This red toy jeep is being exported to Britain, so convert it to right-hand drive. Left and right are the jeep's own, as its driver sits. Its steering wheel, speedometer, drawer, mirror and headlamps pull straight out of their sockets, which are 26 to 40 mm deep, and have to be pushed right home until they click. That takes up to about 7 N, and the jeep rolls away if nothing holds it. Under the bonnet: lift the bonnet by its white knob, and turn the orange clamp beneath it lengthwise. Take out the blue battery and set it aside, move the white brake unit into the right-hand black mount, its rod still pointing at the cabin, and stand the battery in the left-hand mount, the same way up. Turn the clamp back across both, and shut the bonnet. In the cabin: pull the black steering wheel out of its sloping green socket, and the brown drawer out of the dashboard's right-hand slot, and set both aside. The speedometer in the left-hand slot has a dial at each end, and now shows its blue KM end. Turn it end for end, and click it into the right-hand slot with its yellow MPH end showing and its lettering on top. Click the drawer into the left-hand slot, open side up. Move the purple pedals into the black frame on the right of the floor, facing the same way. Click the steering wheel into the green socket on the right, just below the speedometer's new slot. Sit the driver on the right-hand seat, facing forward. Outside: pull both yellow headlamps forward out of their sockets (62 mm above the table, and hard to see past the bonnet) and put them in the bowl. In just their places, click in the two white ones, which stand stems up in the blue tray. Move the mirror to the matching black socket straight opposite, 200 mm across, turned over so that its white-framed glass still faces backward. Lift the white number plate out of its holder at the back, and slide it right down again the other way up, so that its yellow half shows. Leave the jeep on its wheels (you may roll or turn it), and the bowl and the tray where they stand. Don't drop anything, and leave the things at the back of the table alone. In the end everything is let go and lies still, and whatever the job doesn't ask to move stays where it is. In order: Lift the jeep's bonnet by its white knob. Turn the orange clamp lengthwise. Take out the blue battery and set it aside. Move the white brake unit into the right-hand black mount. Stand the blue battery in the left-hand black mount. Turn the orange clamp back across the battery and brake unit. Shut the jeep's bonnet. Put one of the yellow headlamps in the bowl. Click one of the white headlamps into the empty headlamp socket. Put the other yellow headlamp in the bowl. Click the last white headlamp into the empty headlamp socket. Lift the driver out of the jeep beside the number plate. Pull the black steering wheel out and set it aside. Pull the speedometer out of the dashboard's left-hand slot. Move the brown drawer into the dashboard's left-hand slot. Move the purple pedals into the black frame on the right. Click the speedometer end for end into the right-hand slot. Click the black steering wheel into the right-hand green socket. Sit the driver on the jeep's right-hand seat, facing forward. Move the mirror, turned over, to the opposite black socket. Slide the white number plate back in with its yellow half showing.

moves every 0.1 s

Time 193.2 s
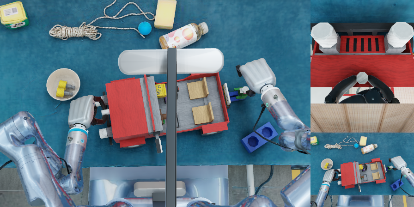C576 R575798340461591487462497592050e608696278 L462806317578562513484500599016e421727289

R525527502500497495500
R517520500500497496500
R508519500500498497500
R503519502
R502518502500498499500
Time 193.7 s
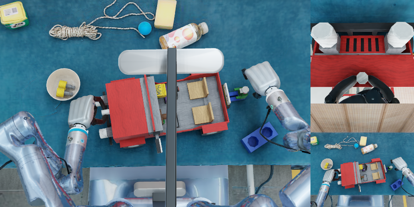C576 R581807341466593486459499591050e609704278 L462806317578562513484500599016e421727289

R502515502
R501513501500499498500
R501510500
R501508501
R502508501500499499500
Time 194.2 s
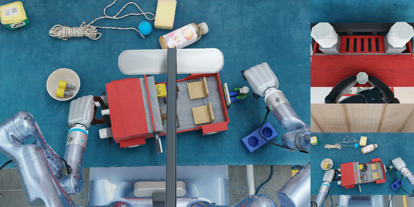C576 R582813342468594486458499591050e609710279 L462806317578562513484500599016e421727289

R501508500
R501508500
R500506500
R500503500
hold
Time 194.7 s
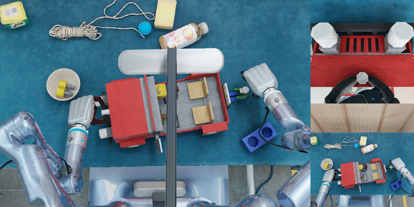C576 R583816343469594486457499590050e608712279 L462806317578562513484500599016e421727289

hold
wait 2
R494507497
R489512494499501500500
R489512493
R492507496
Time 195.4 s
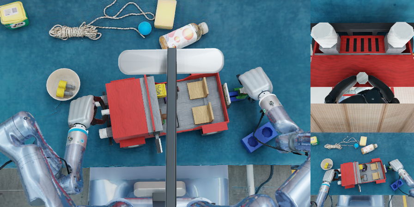C576 R580819341469594485457501590050e608715280 L462806317578562513484500599016e421727289

R496503499501500500460
R498501500501500500460
R500500501500500500480
R500500501500501500484
R500499501500500500484
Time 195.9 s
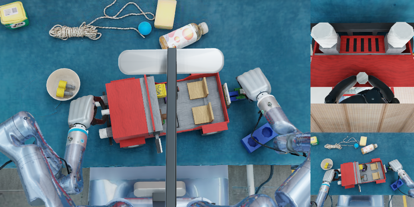C576 R579820340469594485458500591021e607716280 L462806317578562513484500599016e421727289

R500499500500500500484
R502487508502500501490
R505474516504501502490
R502462530507502503490
R496459535508503504490
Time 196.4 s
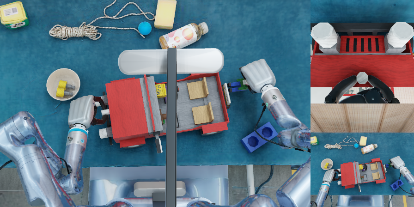C576 R579810348465593491459493591021e607710280 L462806317578562513484500599016e421727289

R484456531508503504490
R475455523506502503490
R465456514503502502490
R461458508
R462469501
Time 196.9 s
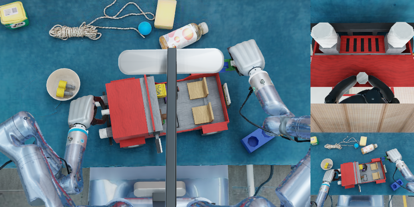C576 R564790355463593498462486592021e602697284 L462806317578562513484500599016e421727289

R467477498499501500490
R469481495
R480486498
R479493496499501500490
R474497491497501498490
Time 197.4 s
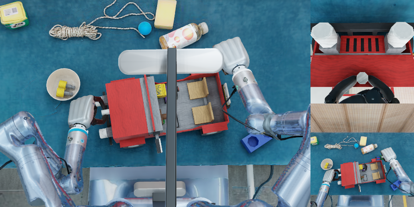C576 R551783352464593496463489592021e594691288 L462806317578562513484500599016e421727289

R463498487496499499490
R471510486496498499490
R477522485496498499490
R482527484496498498490
R490527489497498498490
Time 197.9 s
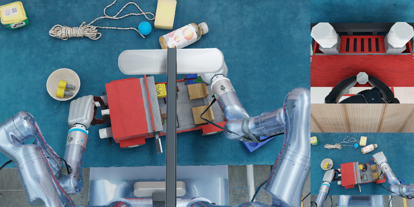C576 R538791345467594489459497591021e584695294 L462806317578562513484500599016e421727289

R498525493
R502523495498499499490
R500518496
R500513497
R501511497
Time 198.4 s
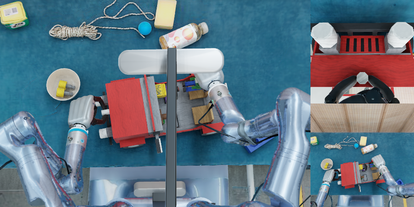C576 R538801343468594486458499591021e583703296 L462806317578562513484500599016e421727289

R502509499500499500490
R502509498
R502508498
R502508498499500499490
R502507500
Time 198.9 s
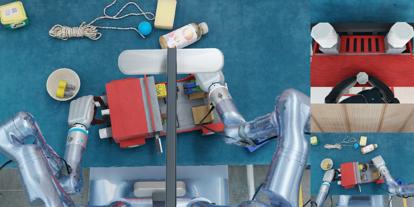C576 R539804343469594486457500590021e584706296 L462806317578562513484500599016e421727289

R501506499
R501504499
hold
hold
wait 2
R499503500499500499490 L500500500500500500520
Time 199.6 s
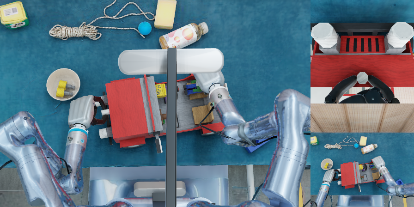C576 R540806342470594485457500590021e584707296 L462806317578562513484500599016e421727289

R499505500498500498490 L500500500500500500520
R499507500 L500500500500500500515
R500507500 L500500500500500500505
R500504499499500500521 L499487502500503499500
R500501500499499500521 L498473505500507498500
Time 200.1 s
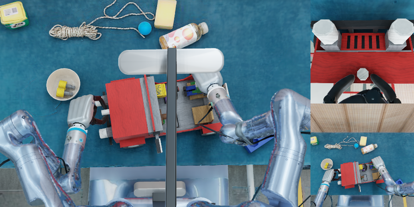C576 R539809342471594483457503590025e583708296 L461803318579561510487501599025e420723290

R500500501500500500516 L500471510501513498500
R501500501500500500505 L502479511501518499500
R511491505502499501500 L508485509502519502500
R521481511504497501500 L512486507502518505500
R521483511504498500500 L511490504501513503500
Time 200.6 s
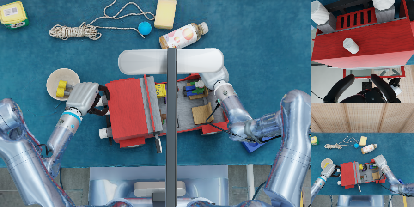C576 R543805345470594485455500589030e587705295 L465794321579561490513499599025e420704291

R507486501506492501500 L515491503503513505496
R498486492510486501500 L522493500504515508500
R494486485511484500500 L532493499504518509500
R489488480510483500500 L533498497503517510500
R485490475510482499500 L533506496503517509500e522494506
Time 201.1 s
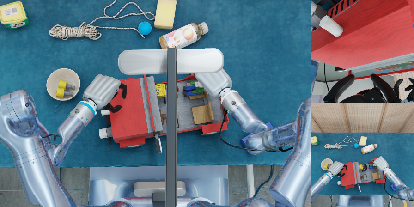C576 R541798339472596494434486574030e596706290 L478791322562574474542497591025e430696294

R485492473509482498500 L533514495502518507500e521501506
R482494470508483498505 L522521497500513504500
R481495469507483497505 L512524499499509502500
R486497479504489499500 L504518499499504501500
R486498480504489499500 L500510499
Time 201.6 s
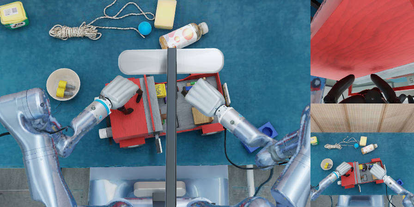C576 R534795326476597498417481552031e599708288 L486799321553577464556500583025e435700297

R483498475505486497500 L499507499
R485499477503488498500 L499505499
R485499477503489498505 L499505497498501501500
R482500473504486497505 L497506496
R482500475502488498500 L497506496
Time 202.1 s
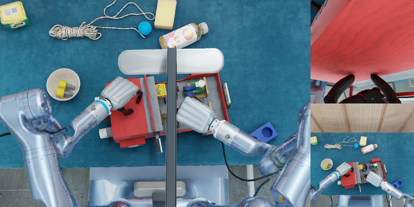C576 R526795313481598500407482531033e597709289 L486801321553576463557500582025e435701297

R483500476502488498500 L496507494498500502500
R480501473502486497500 L495509493497500502500
R482501474502487497500 L494510492496500503500
R482502475501487497505 L494510492496500503500
R480503472500486496505 L494510492497500503500
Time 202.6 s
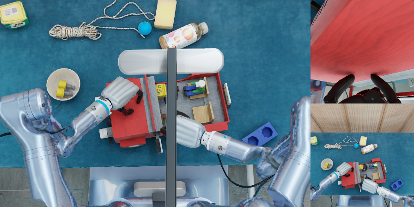C576 R518796301486599500401487509034e593709291 L486801321553576463557500582025e435701297

R481503475500488496500 L493510492497500502500
R483504478498489496500 L493510492497500502500
R485505482497490496500 L494510492497500503500
R486504484497491496500 L494510492497500503500
R488503487498493497500 L494510492496500503500
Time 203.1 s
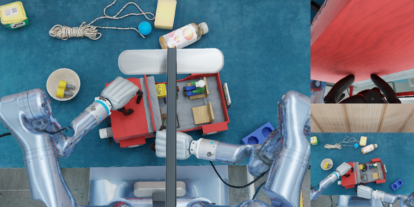C576 R510798291494600495401493491034e586706295 L486801321553576463557500582025e435701297

R492502491499495498500 L494510492496500503500
R493503494497496498500 L494510492497500503500
R493504496495497497500 L493510492497500503500
R493504497496497497500 L493510492497500503500
R494504498497497497500 L493510492496500502500
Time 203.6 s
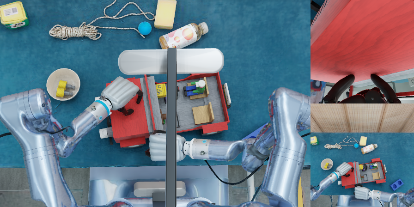C576 R507800288499599488401497485034e580704297 L486801321553576463557500582025e435701297

R495504498497497497500 L493510492496500502500
R494504497496497497500 L494510492497500503500
R495503498497498498500 L493510492497500503500
R497501499 L493510492497500503500
L494510492497500503500
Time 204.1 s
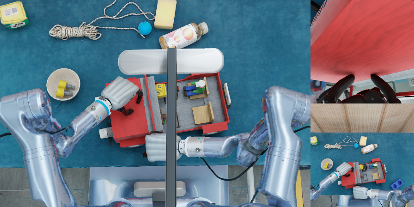C576 R505801287503599484402500482034e577702298 L486801321553576463557500582025e435701297

L494510492497500503500
L494510492497499503500
L494510492496499503500
L494510492496500503500
L494510492496500503500
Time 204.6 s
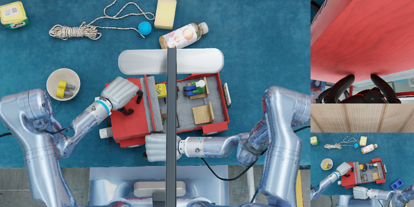C576 R505801287503599484402500482034e577702298 L486801321553576464557500582025e435701297

L494510492497500503500
L493510492497500503500
R500509501 L493510492497500502500
R501518501 L494510492496500502500
R501517500 L494510492496500503500
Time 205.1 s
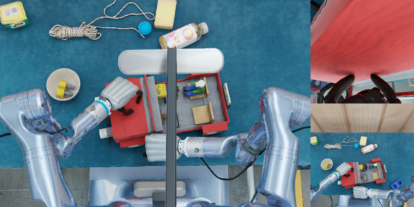C576 R505805287503599484402500482034e576705298 L486801321554576463557500582025e435702297

R501512499 L494510492497500503500
R500506500500500500463 L493510492497500503500
R501502500500500500463 L493510492497500503500
R501500500500500500487 L494510492497500503500
R501500500500500500490 L494510492497500503500
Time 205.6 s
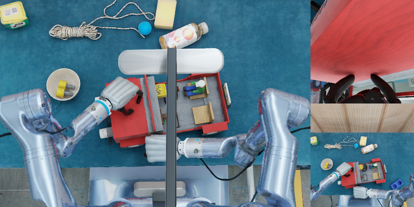C576 R505807287503599484402500482015e576708298 L486801321553576464557500582025e435702297

R501500500500500500490 L494510492496500503500
R501500500500500500490 L494510492496500503500
R501499500 L493510492497500503500
R501498500 L493510492497500503500
R500498497 L493510492497500503500
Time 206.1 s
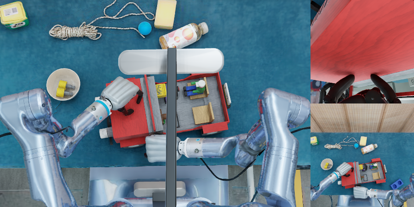C576 R505807287503599484402500482015e576708298 L486801321553576464557500582025e435701297

R500500493499499500490 L493510492496500502500
R501500489 L493510492496500502500
R501500488 L493510492497500503500
R502500485 L493510492497500503500
R503499482501501500490 L493510492497500503500
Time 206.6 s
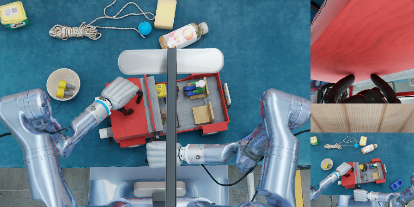C576 R506807282503599485402500481015e578710298 L486801321553576463557499582025e435701297

R503491486507500503490 L496505496498500502500
R502484492513499507490 L499500500500500501500
R501480498516498508490 L500487500499500500500
R500478499516497508490 L502474499497501498500
R501476504516497508490 L508472498493505494500
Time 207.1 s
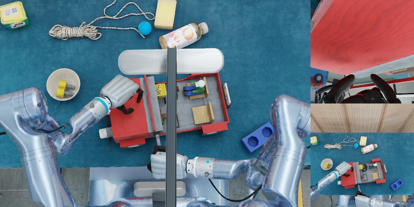C576 R507798279492599510403494475015e586715295 L487795320555573459558501581025e434695296

R502475506516496508490 L511479495489508491500
R502474510517496507490 L510483495488509490500
R502475513518496507490 L510483495489509490500
R502475515518496507490 L510484494489510490508
R502475516518496507490 L510483493489511490508
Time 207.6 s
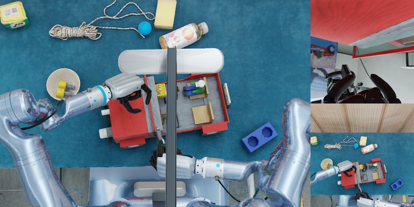C576 R508786284478591536406491467015e591715292 L493786317561550439568506573025e431689293

R502476518518496507490 L510484493490511490509
R502478519518496507490 L511485492490511489508
R501480519518496507490 L510486492490511489509
R500482519518496507490 L510486492489511489507
R499485518519497507490 L510486492489511489505
